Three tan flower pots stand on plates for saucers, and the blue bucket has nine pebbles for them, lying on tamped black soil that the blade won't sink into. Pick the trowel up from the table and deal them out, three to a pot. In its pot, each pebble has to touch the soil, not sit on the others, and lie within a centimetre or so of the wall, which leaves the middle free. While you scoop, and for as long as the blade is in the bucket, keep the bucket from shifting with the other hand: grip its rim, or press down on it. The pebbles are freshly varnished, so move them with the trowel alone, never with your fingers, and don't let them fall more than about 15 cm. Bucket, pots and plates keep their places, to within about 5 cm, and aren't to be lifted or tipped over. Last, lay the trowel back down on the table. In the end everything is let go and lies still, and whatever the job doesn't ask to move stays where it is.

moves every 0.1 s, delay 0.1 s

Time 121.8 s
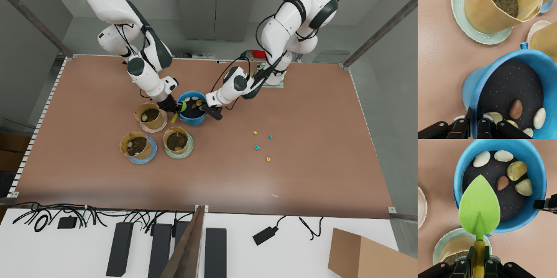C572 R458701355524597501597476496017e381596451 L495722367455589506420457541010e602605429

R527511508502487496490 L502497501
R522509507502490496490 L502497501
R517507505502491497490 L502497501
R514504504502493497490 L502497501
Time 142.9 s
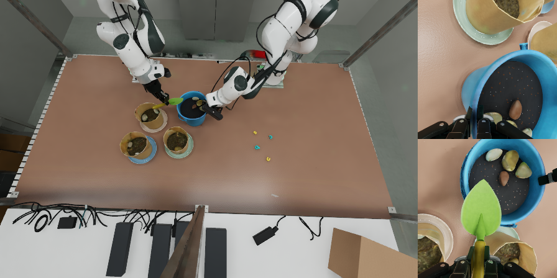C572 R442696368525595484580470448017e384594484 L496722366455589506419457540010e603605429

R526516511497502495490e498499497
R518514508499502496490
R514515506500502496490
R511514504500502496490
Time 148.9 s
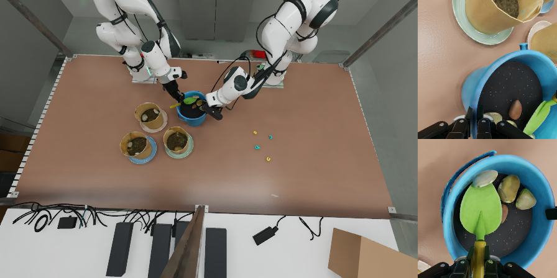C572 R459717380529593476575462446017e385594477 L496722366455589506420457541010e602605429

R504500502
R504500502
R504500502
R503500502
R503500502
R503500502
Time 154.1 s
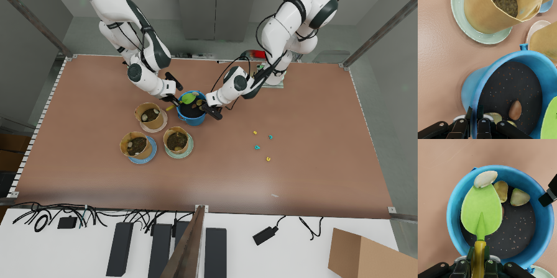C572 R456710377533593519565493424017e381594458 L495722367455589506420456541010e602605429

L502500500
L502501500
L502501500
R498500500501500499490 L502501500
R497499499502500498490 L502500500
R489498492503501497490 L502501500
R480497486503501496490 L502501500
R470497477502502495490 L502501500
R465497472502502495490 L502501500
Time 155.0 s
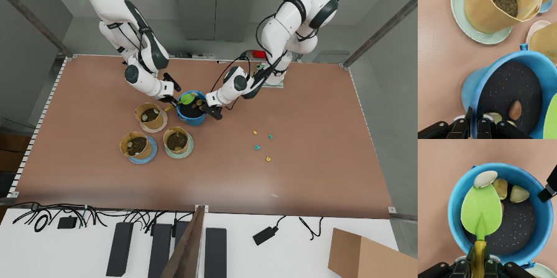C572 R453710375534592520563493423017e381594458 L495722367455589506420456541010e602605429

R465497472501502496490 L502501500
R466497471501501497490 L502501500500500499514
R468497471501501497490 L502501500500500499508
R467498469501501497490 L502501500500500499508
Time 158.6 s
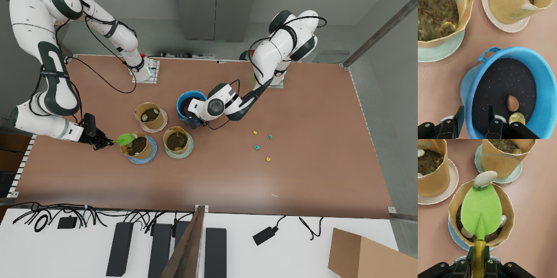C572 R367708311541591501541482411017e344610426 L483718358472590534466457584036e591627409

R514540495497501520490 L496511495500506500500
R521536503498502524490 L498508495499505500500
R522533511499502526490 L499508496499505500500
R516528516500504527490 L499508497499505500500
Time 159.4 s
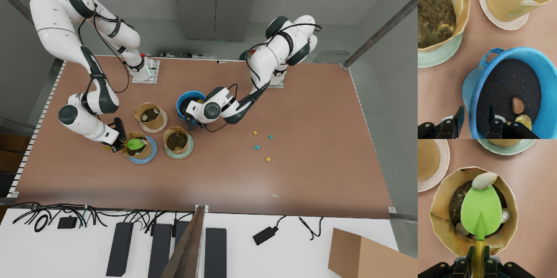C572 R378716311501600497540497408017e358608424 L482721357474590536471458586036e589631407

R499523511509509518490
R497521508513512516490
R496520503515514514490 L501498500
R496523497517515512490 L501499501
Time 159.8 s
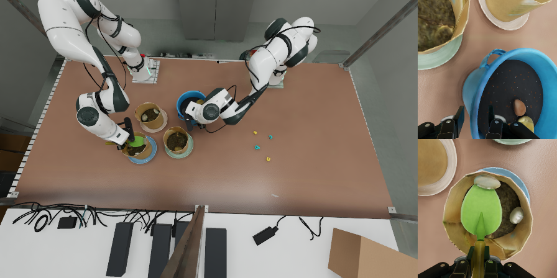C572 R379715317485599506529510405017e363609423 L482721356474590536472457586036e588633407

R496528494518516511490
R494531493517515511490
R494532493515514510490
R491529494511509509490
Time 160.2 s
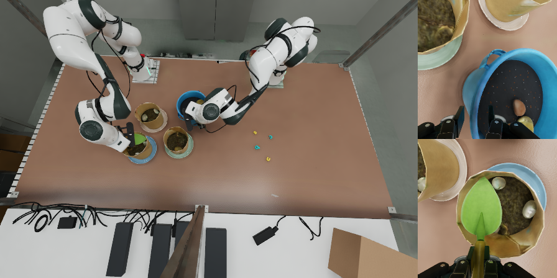C572 R379713319479595524513527405017e366615415 L481721356474590536472457586036e588633407

R489525496507506508490
R483518496502500506490
R479512497498496504490
R473504495494491500490
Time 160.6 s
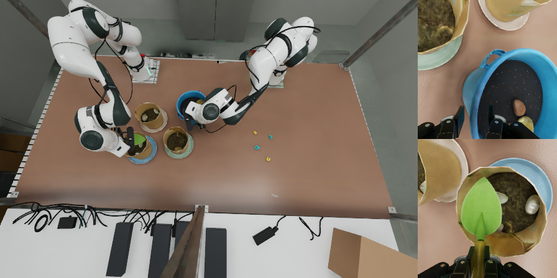C572 R377714319478593530506532406017e366620411 L481721356474590536472457586036e588633407

R468498493491486496490 L502500501
R462492500489485494490 L502500501
R461489509489486492490
R464490523491491491490
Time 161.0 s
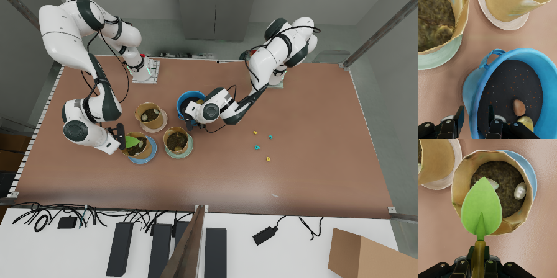C572 R370707314480597517517520404017e363614417 L481721356474590536472457586036e588633407

R467492533493495492490
R472497536495498493490 L501498500
R477503535496499495490 L501498500
R483507531497500496490 L501498500
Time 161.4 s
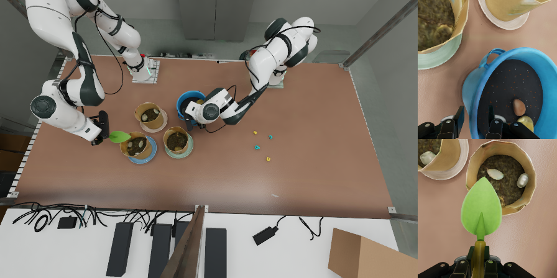C572 R360697319489599507521509403017e361603432 L482721357474590536472457586036e588633407

R486511526498500497490 L501498500
R489513522499500498490
R490514517499500498490
R491515514
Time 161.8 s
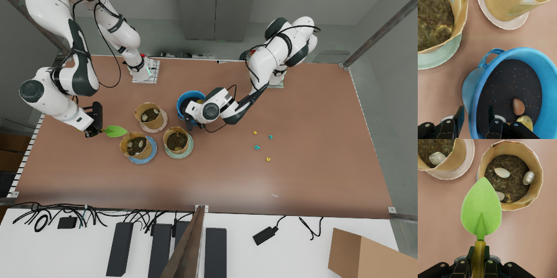C572 R356693326493600503520504402017e362598441 L482721357474590536473458586036e588632407

R492515512500500498490
R492515511 L501501498
R492515510500499499490
R491515510499499499490
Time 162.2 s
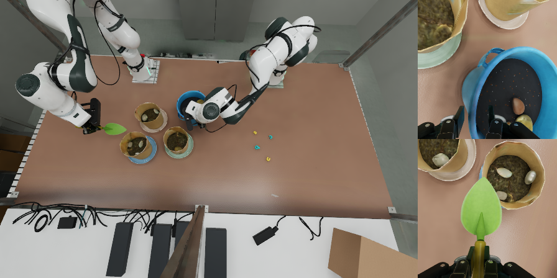C572 R355692329494600502518503402017e363597445 L482721357474590536472458586036e588632407

R492516508
R493517507
R494517505
R495518504
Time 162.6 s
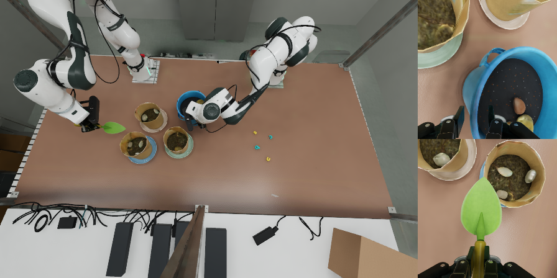C572 R354691330495600500517501402017e364596447 L482721356474590536472458586036e589632407

R496519503
R496517502
R497512500
R499506498
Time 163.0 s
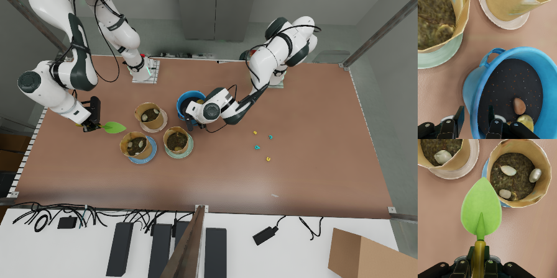C572 R353695332495600500519501402017e364596448 L482721356474590536472458586036e589632407

R500503496
R501501496
R501501496
R501501496
R501501496
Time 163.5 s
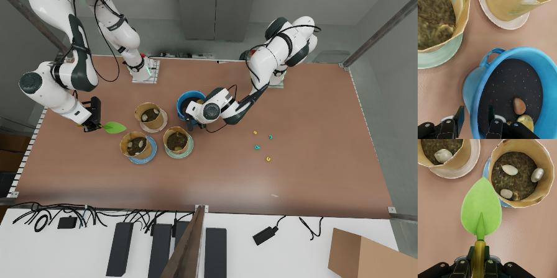C572 R353696332495600501519501402017e364596447 L482721356474590536472458586036e589632407

R501500496
R501499497
R501498497
R501498498
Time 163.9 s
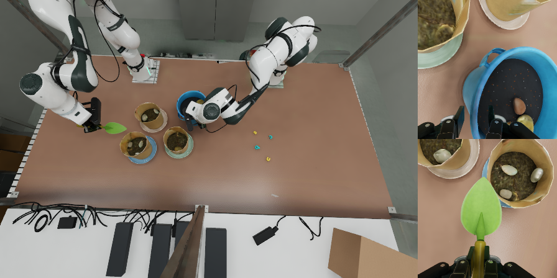C572 R353696331495600500519501402017e364596447 L482721356474590536472458586036e589632407

hold
hold
hold
R499500502
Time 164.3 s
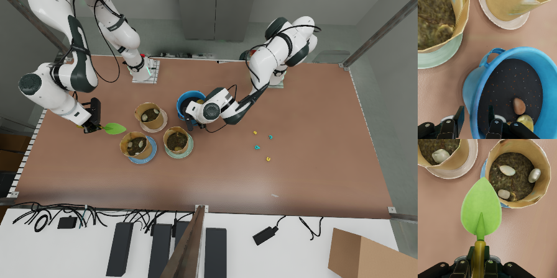C572 R353696330495600500519501402017e364596446 L482721356474590536472458586036e589632407

R499500502
R499500502
hold
hold
hold
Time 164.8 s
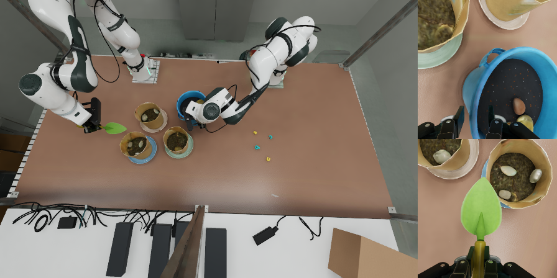C572 R353696331495600501519502402017e364596446 L482721356474590536472458586036e589632407

hold
R501499496500498501490
R503498492499496503490
R509497483497490506490
R514497474496485508490
R520496467494480509490
R523497463492478510490
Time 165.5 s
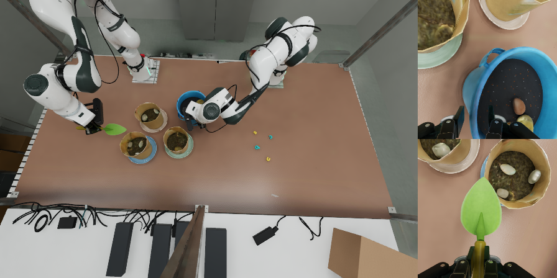C572 R355694327489599498528501404017e364597445 L482721356474590536472458586036e589632407

R523497462491477510490
R523498464491476510490
R524497466491476509490
R524497468491476509490
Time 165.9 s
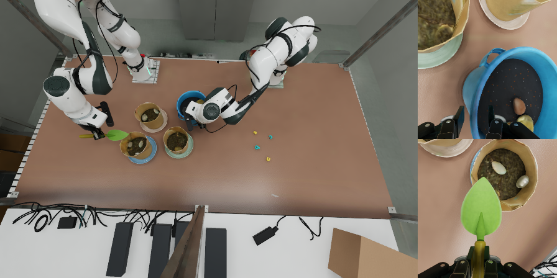C572 R362693317480597487549498413017e365598442 L482721356474590536472458586036e589632407

R524497470490476509490
R525498471490475509490
R525501476489476508490
R525504480489477508490
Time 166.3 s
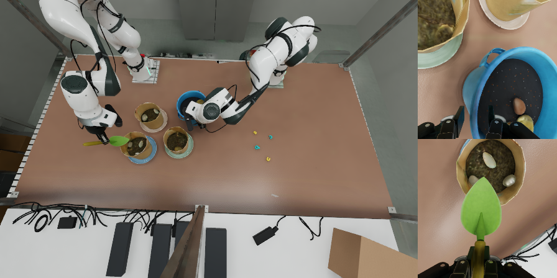C572 R369691307475593472568496427017e366599440 L482721356474590536472458586036e589632407

R522515491489481509490
R520523500489485509490
R518535509489491509490
R515540514490495508490
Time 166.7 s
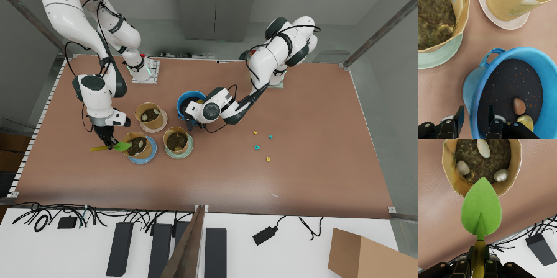C572 R375694301472586457581497441017e366599439 L482721356474590536472458586036e589632407

R511534515492498505490
R509530513495499502490
R506525510496499501490
R505522509496499501490
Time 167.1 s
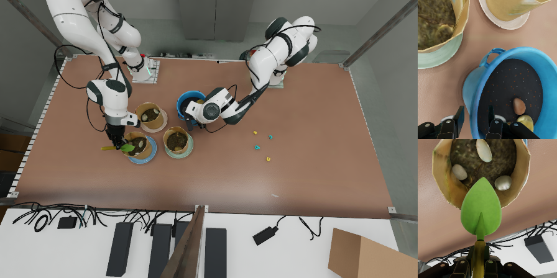C572 R378704304466580451582500443017e367600437 L482721356474590536472458586036e589632407

R505518508497499500490
R505517508
R504515507
R503515507
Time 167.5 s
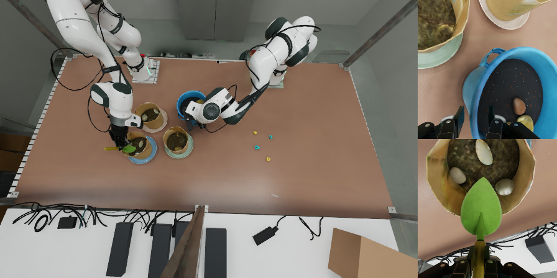C572 R378708304465578449582500443017e367601435 L482721356474590536472458586036e589632407

R503515507
R504514508
R505514508
R505514508
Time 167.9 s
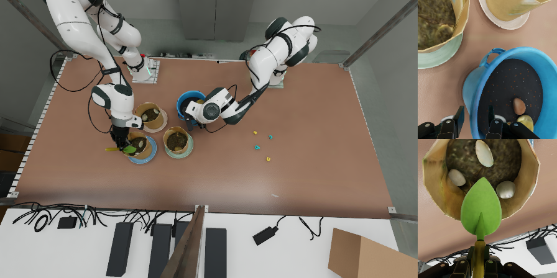C572 R378711304464578449582500443017e366602434 L482721356474590536472458586036e589632407

R505511508
R504509507
R504507507
R504505507
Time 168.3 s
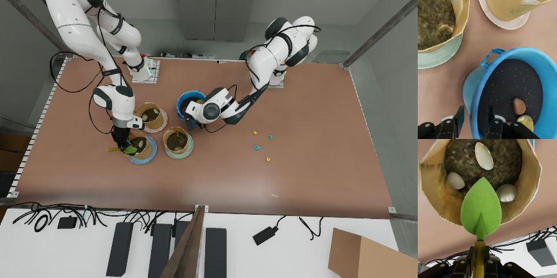C572 R378713304464578449582500443017e366602433 L482721356474590536472458586036e589632407

R505505507
R505504507
R503504507
R501502506
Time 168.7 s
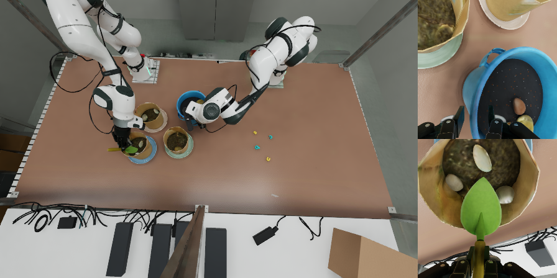C572 R379714304466578448583499444017e366602432 L482721356474590536472458586036e589632407

R500500505
R500499505
R500499505
R500499505
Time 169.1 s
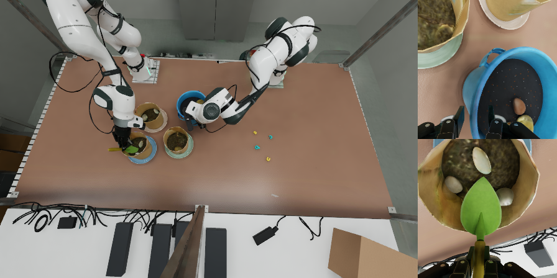C572 R379715304467578448583498444017e366602433 L482721356474590536472458586036e589632407

R501499506
R502499506
R504499507
R505499508
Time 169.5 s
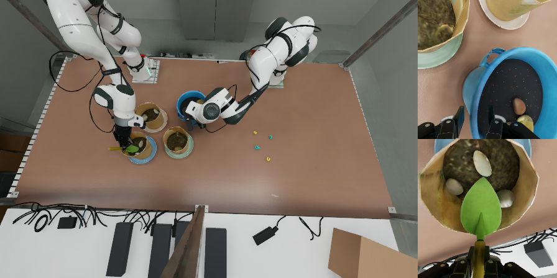C572 R379714306467578448583498444017e367602434 L482721356474590536472458586036e589632407

R507499510
R508499511
R509499512
R510499512
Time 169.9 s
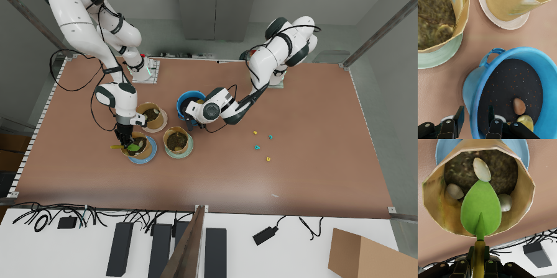C572 R381714308467578447583498444017e367601435 L482721356474590536472458586036e589632407

R510499512
R509499512
R508499510
R506499509
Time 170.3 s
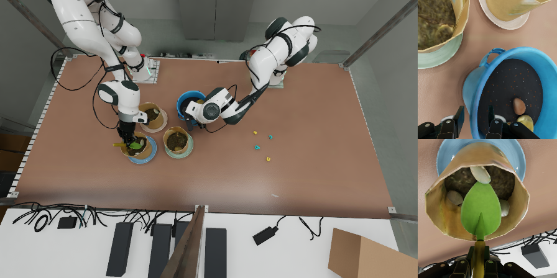C572 R384714311467578447583497445017e368600437 L482721356474590536472458586036e589632407

R503499506
R501498503
R498498499
R496498496
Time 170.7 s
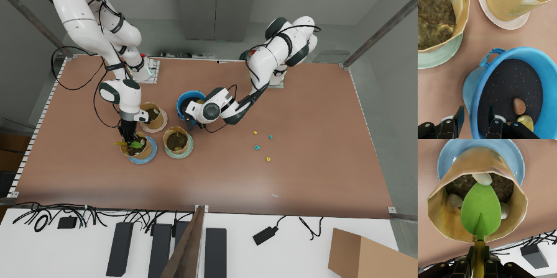C572 R385714312467578447583497445017e369599438 L482721356474590536472458586036e589632407

R493497492
R489497489
R486493485502501499490
R484490482503501499490
R484479478505500496490
R486469475507499494490
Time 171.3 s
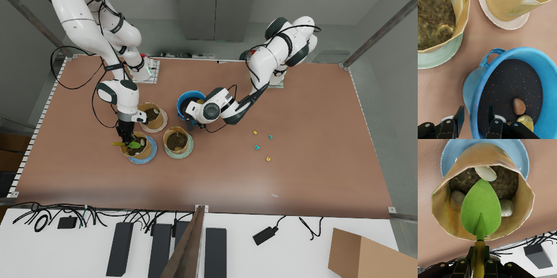C572 R382714311467579449582498443017e368599438 L482721356474590536472458586036e588632407

R485462475509500492490
R482458477510501492490
R474463483512504490490
R467470489514507490490
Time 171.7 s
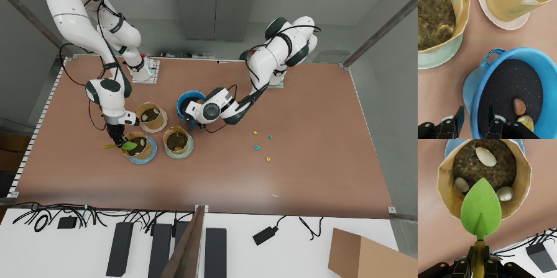C572 R376705307473586456581496441017e366599439 L482721356474590536472458586036e588632407

R461478494516509488490
R458483497517510487490
R472489495513507490490
R475492495513507489490
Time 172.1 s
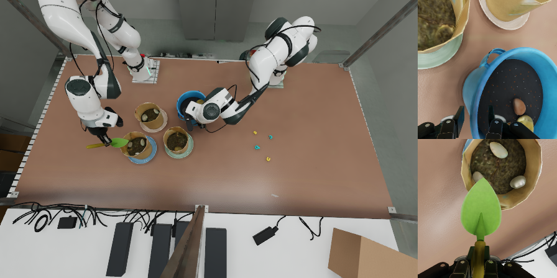C572 R363699308477593471573497432017e364599439 L482721356474590536472458586036e588632407

R479496495513506488490
R482498493513505487490
R482498491511504487490
R484500490510503488490
